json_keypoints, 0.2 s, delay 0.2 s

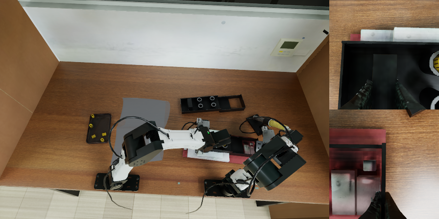R 195 -429 45, 36 -3 -93, -6 -100 0, 3. L 213 -119 88, 51 -2 -86, -6 -100 -1, 23. Camera -145 38 925, 52 1 -85, 5 -100 2
{"right": {"points": [152.4, -425.7, 157.2, 195.9, -417.2, 45.1, 194.5, -440.2, 45.2]}, "left": {"points": [151.8, -116.6, 190.9, 211.9, -140.9, 87.7, 214.3, -98.0, 88.0]}}

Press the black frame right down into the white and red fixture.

{"right": {"points": [151.1, -426.8, 145.2, 194.1, -419.5, 32.9, 192.7, -439.5, 32.9]}, "left": {"points": [148.1, -118.3, 175.9, 213.3, -129.3, 75.3, 214.4, -109.4, 75.8]}}
